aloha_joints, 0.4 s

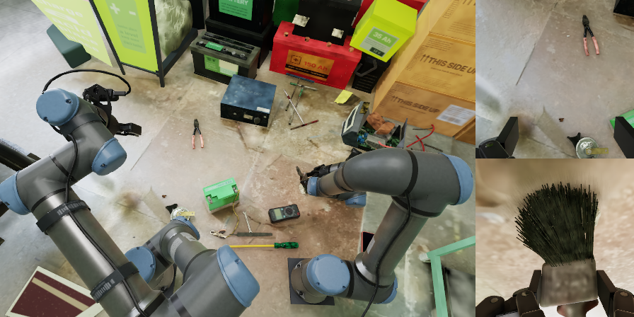R joints -96 -117 -135 -8 122 120, 454 -339 71, 21 52 -83, -84 53 12, 53. L joints -44 -54 -111 -85 71 40, 368 369 503, 45 0 -89, 4 -100 2, 88. Camera -115 5 1166, 52 -1 -85, 3 -100 3
[-0.771, -0.937, -1.944, -1.486, 1.244, 0.693, 1.00, -1.681, -2.039, -2.351, -0.138, 2.134, 2.102, 0.61]

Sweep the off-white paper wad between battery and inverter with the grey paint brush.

[-0.771, -0.937, -1.944, -1.486, 1.244, 0.693, 1.00, -1.621, -2.054, -2.337, -0.097, 2.122, 2.170, 0.15]
